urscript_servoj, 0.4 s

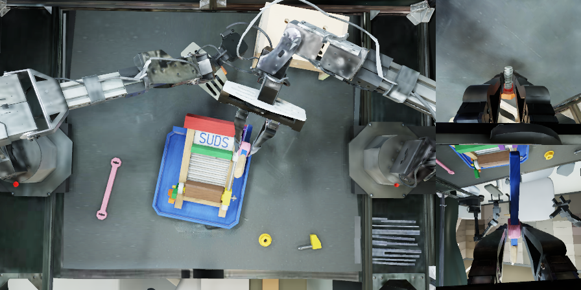R joints -29 6 1 54 91 79, 16 -62 279, -75 28 -59, -35 -93 1, 18. L joints 23 28 -1 8 44 -23, 219 -7 47, 21 -25 -95, 77 64 0, 10. Camera -4 -1 859, 5 -2 -100, 1 -100 2
servoj([-0.5013, 0.1132, 0.0187, 0.9368, 1.5923, 1.3799]) # right
rq_move(180) # right
servoj([0.3970, 0.4914, -0.0173, 0.1416, 0.7729, -0.3993]) # left
rq_move(215) # left

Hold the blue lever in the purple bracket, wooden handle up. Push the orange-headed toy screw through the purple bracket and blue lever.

servoj([-0.4890, 0.1342, -0.0189, 0.9642, 1.5565, 1.4189]) # right
rq_move(255) # right
rq_move(255) # left
